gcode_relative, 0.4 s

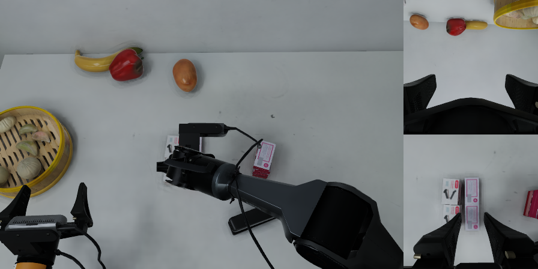R 290 56 52, 36 2 -93, 1 -100 -2, 46. L 183 300 196, 98 4 -20, -5 100 -3, 100. Camera 3 2 830, 43 4 -90, 3 -100 -3

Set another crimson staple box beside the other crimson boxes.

T1 G91 G1 X10.3 Y-51.6 Z19.5 A0.1 B0.0 C-1.7 S57.8
